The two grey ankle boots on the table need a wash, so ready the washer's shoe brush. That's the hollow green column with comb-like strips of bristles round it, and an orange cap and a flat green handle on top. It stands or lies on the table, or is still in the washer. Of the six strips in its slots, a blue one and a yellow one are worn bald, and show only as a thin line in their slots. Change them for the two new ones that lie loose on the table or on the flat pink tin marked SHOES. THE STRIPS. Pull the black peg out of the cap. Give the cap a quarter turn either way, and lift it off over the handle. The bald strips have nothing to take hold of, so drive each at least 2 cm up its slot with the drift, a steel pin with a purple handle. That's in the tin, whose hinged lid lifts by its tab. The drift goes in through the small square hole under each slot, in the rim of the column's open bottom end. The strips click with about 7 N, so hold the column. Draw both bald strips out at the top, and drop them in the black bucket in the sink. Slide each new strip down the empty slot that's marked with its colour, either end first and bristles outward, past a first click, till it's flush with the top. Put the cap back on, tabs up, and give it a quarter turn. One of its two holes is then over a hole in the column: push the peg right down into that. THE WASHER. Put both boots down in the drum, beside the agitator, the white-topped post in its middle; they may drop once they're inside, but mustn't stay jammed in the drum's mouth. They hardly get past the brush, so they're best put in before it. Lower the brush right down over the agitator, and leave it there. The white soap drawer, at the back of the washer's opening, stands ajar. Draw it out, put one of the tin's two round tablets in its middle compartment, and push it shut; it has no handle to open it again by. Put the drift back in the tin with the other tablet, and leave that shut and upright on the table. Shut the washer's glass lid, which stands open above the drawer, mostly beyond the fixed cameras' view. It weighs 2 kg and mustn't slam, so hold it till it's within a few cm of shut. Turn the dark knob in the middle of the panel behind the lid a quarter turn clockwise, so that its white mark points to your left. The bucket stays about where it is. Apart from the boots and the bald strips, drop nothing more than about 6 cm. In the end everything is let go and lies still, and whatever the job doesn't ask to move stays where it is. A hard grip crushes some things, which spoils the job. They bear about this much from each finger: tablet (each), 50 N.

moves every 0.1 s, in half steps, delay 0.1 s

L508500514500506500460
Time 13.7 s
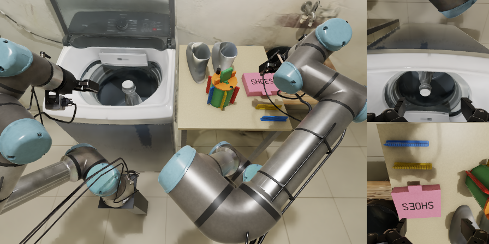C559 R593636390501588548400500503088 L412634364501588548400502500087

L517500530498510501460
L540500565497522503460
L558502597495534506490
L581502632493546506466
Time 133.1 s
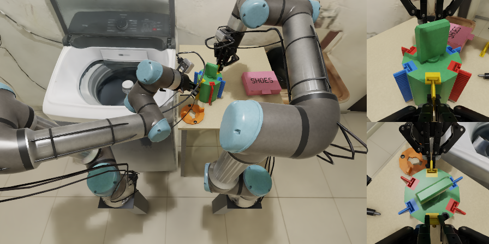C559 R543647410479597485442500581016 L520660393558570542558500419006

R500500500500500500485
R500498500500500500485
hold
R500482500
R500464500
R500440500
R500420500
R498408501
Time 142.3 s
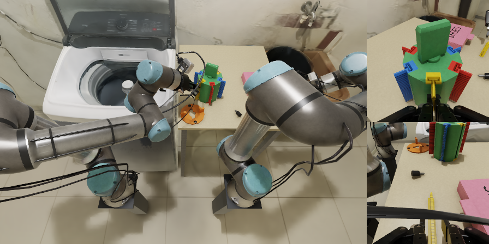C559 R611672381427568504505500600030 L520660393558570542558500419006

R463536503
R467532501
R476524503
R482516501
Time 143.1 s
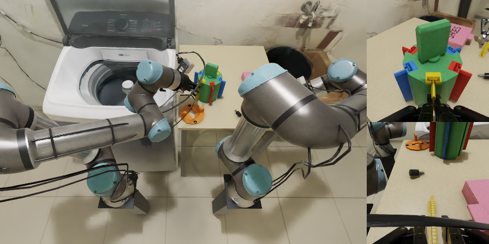C559 R605678381427568503505500600023 L520660393558570542558500419006

R501502502500500500485
R501502502500500500495
R501502502500500500495
R501484502500500500495
R502468499
R490434507489512497495
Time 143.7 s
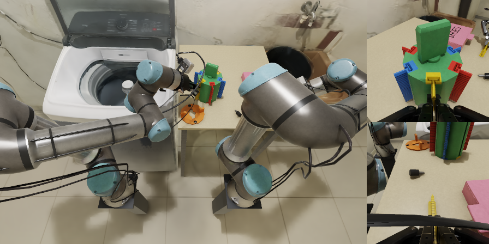C559 R604678382427568503504500600006 L520660393558570542558500419006

R477406513477524494495
R450396527454546487495
R428398538435566480495
R410402548419580474495
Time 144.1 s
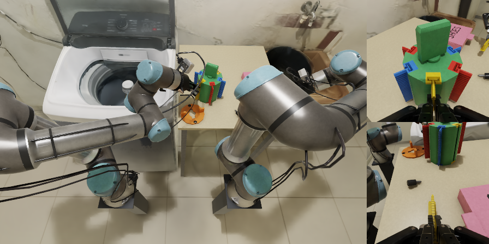C559 R603670383428570503510506599006 L520660393558570542558500419006

R399408553410590472495
R395410554405596470495
R392410557403598468495
R387410556401602469495
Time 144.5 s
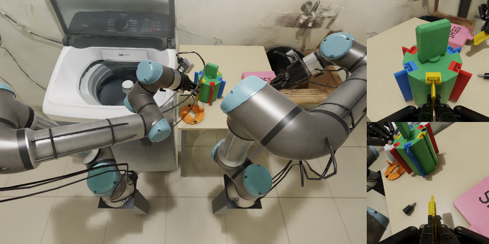C559 R591658389437578499547538580006 L520660393558570542558500419006

R386408557399604468495
R382406560394606467495
R378404561392610466495
R377402562390612466495
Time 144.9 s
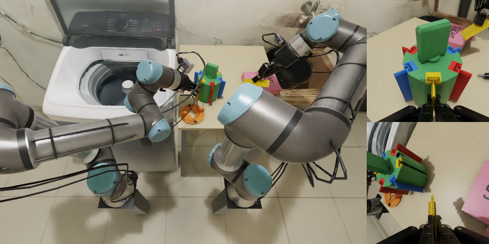C559 R579649395445583491575554539006 L520660393558570542558500419006

R373400563387612465495
R371400564385614463495
R369398564385614463495
R370400562385612463495
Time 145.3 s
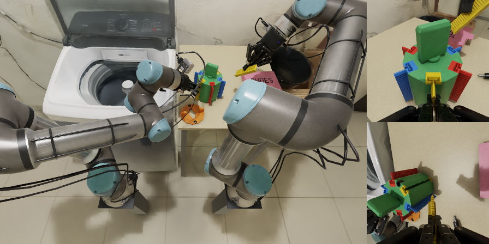C559 R567639402448583478586549484006 L520660393558570542558500419006

R372402561387610465495
R388428552401596469495
R405456545417582473495
R434488530442556482495
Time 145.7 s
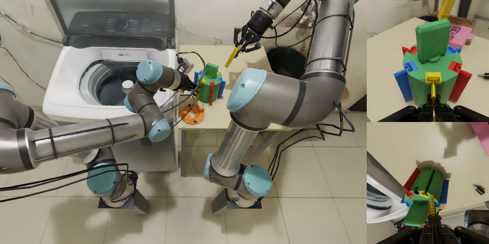C559 R553628409447577465572520434006 L520660393558570542558500419006

R460512518465534487495
R478516511481518493495
R489514505491510497495
R494510502496504499495
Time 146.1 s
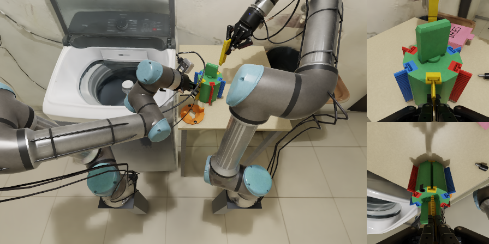C559 R547628412445574461560502420006 L520660393558570542558500419006

R498504501
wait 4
R502508499
R502518499
R504530499
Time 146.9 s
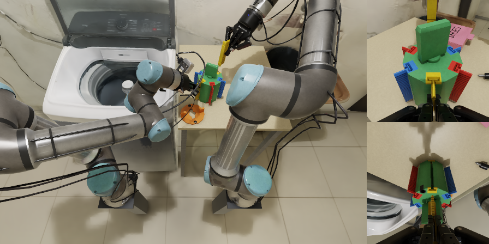C559 R546629412445573460559500419006 L520660393558570542558500419006

R504538499
R503536497
R501534498502502499495
R502528499
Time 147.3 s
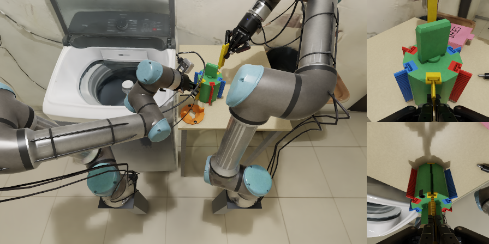C559 R546633412445573460559500419006 L520660393558570542558500419006

R502522499
R502518499
R502516499
R500516500
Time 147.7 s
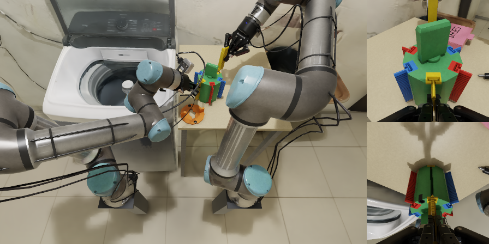C559 R546637412444573460558500419006 L520660393558570542558500419006

R500516500
R500512500
R500508500
hold
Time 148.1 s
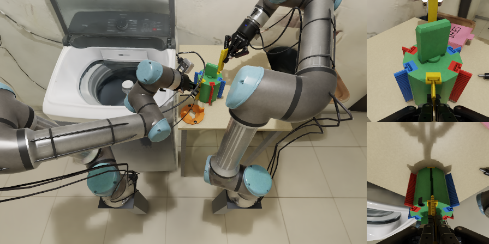C559 R547639412444573461558500418006 L520660393558570542558500419006

hold
hold
hold
hold
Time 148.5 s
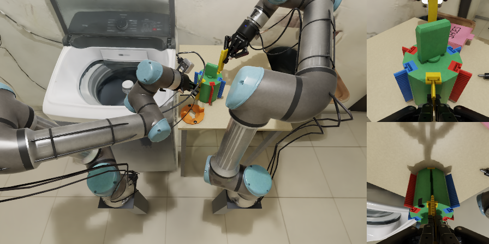C559 R547639412444573461558500418006 L520660393558570542558500419006

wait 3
R500510500
R500520500
R500532500
R499540498
R499548498
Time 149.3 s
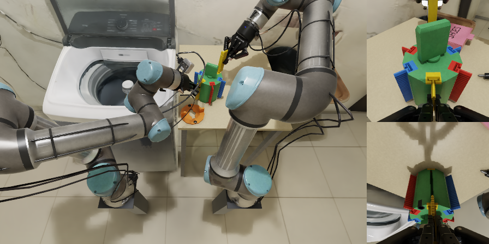C559 R547641412444573461558501418006 L520660393558570542558500419006

R499556498
R499566498
R500576500
R500584500
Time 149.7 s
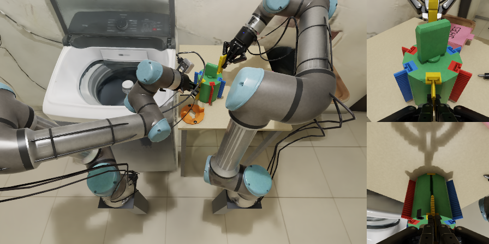C559 R547647412444573461558501418006 L520660393558570542558500419006

R500588500
R500590500
R500590500
R500576500
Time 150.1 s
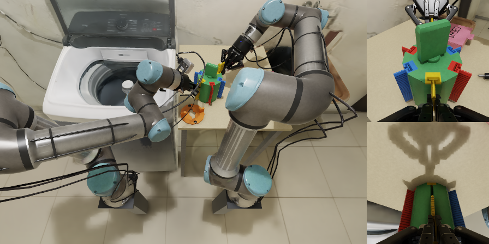C559 R547657412444573461558501418006 L520660393558570542558500419006

R500564500
R500550500
R500540500
R500530500
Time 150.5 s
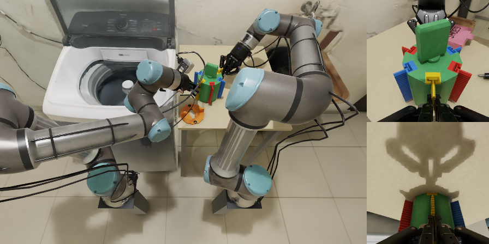C559 R547665412445574461558501418006 L520660393558570542558500419006

R500522500
R500514500500500500525
R500510500500500500525
R500506500500500500525
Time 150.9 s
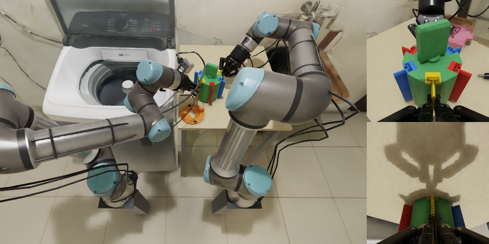C559 R547668412445574461558501418006 L520660393558570542558500419006

R500504500500500500525
R500504500498500501513
hold
hold
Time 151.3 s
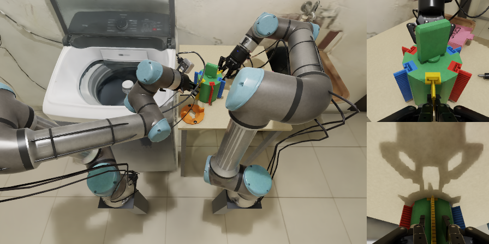C559 R547668412445574461558501418031 L520660393558570542558500419006

hold
hold
hold
hold
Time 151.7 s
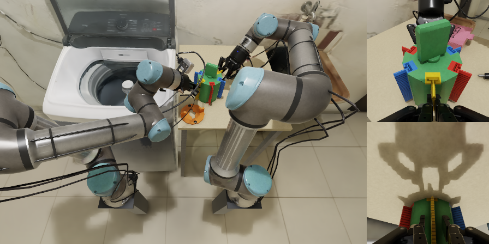C559 R547669412444573461558500418031 L520660393558570542558500419006

hold
R510486505 L500500500500500500530
R519474513 L500500500500500500530
R546450520506496498506 L490488495500500500530
R569428528510490497506 L481478487500500500530
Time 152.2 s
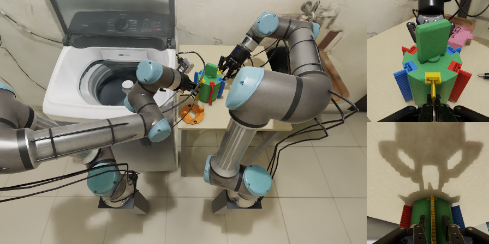C559 R547667413444573461558500418031 L520660393558570542558500419010

R599440496531466491506 L461460468497504505516
R622458462550444485506 L444446452495508512500
R630484426568424482500 L437468427484524536494
R634500402579410478500 L432496405472538559494
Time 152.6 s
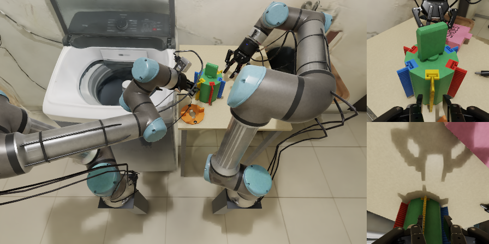C559 R558660413451579463567507426037 L516656390557572540557501418034

R613514383584402475500 L437524400465548573500
R593520370588400474500 L440540397461552580500
R558524359590398471500 L450540410465546571500
R529526352590398471500 L459536425470540561500
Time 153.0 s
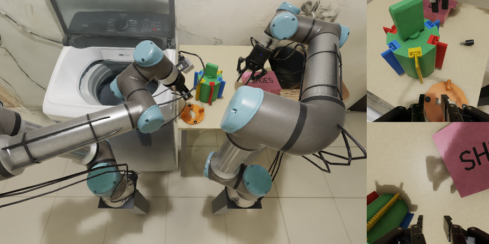C559 R572661400471593478591520463037 L508658379540589521541503409030

R501528349586402472500 L468528443478530546500
R479528352582406474500 L477520459483522534500
R471526369570418477500 L486512473490514522500
R466524387561430480500 L493508483494508514500
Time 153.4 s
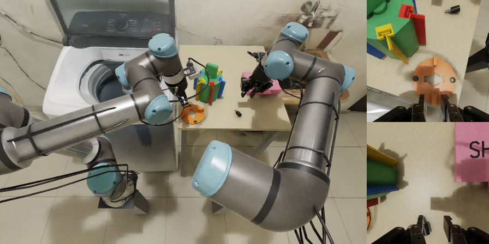C559 R574663381485599505598515509037 L504662371521597507528501404030

R472520414547446484500 L497504490496504507500
R477516438536460487500 L499502496
R484512461522474491500
R489510478513484496500
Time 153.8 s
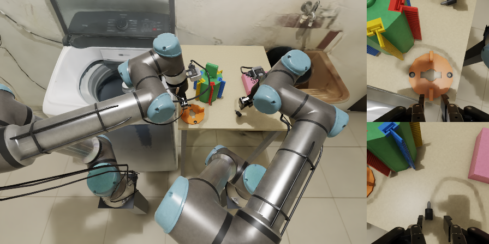C559 R570665370488597523594503535037 L503662370517598505525500403030

R495506489508492498500
R496504495
R499504496
R499504498
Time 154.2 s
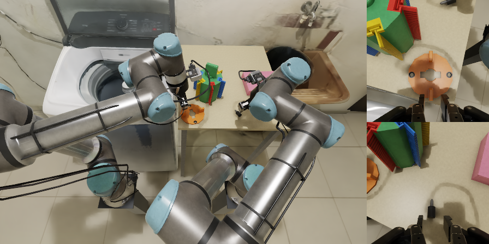C559 R570666368488596527592500540037 L503662370517599504525500403030

hold
hold
hold
hold
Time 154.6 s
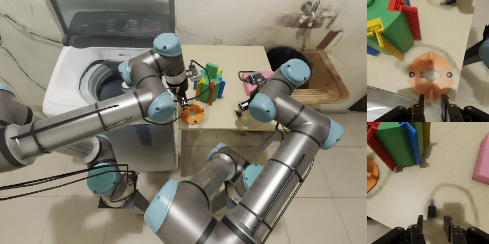C559 R569666368488595527592500540037 L503662370517598504525500403030

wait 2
L500514500
L500528500
L500548500
L500562500
L500566500
L500568500
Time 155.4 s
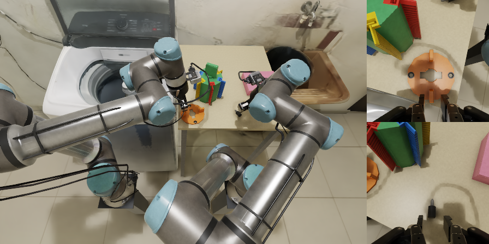C559 R569666368488595527592500540037 L504667370517598504525500403030

L500566500
L500564500
L500556500
L500546500
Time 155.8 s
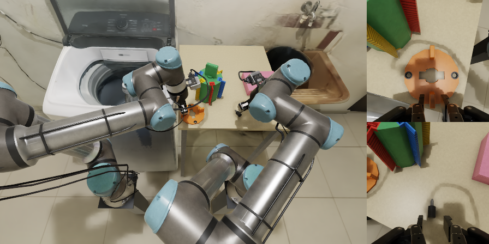C559 R570666368488595527592500540037 L504675370517598504525500403030

L500534500
L500524500
L498514501500500500470
L498508501500500500470
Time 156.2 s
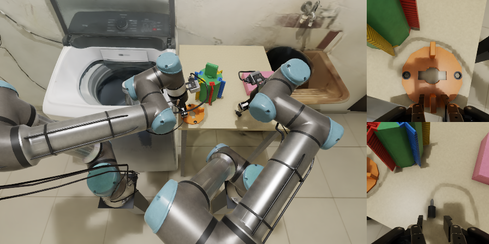C559 R570666368488595527592500540037 L504679370517598504525500403030

L498504501500500500470
hold
L500502500500502500480
L499502498500502500490
